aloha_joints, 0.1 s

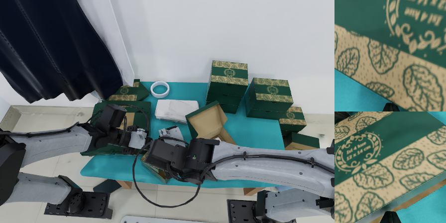R joints 76 83 60 -48 22 47, 135 -22 128, 43 20 -88, 43 -90 0, 0. L joints -30 80 29 -3 36 61, 208 76 61, 11 -74 -66, -96 9 -27, 0. Camera -84 -34 738, 54 6 -84, 6 -100 -4
[-0.519, 1.404, 0.505, -0.058, 0.623, 1.057, 0.00, 1.332, 1.452, 1.044, -0.837, 0.382, 0.825, 0.00]

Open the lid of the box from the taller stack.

[-0.516, 1.421, 0.510, -0.063, 0.657, 1.063, 0.00, 1.317, 1.473, 1.111, -0.865, 0.383, 0.804, 0.00]
